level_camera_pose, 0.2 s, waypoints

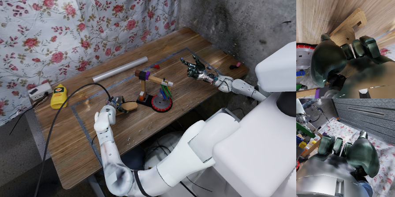R 231 711 804, -50 -84 19, 77 -54 -34, 64, tips 36 -121 246, 38 -199 247, 37 -138 147, 59 -137 142, 72 -143 123. L -150 944 615, 23 97 10, -38 0 93, 62, tips -39 137 233, -39 214 231, -9 153 138, 12 156 132, 27 165 118. Camera 1002, 0 81 59, 100 0 0
R558678451450416519577446466064t500500500i500500500m500500500r500500500l500500500 L462736404523597510462500593062t500500500i500500500m500500500r500500500l500500500

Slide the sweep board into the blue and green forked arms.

R558678451449416519577446467066i500501500 L462735404524596511461499592019t500499500
